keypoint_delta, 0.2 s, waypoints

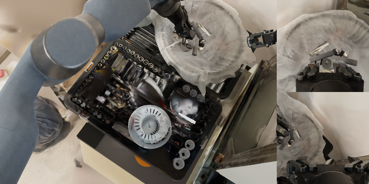R 456 639 417, 24 84 49, 92 -36 17, 103. L 304 831 523, 61 79 4, 5 1 -100, 36. Camera 870, 14 93 34, 99 -15 0

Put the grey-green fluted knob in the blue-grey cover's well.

R500500500499500500499500500 L502501500499500521501501477
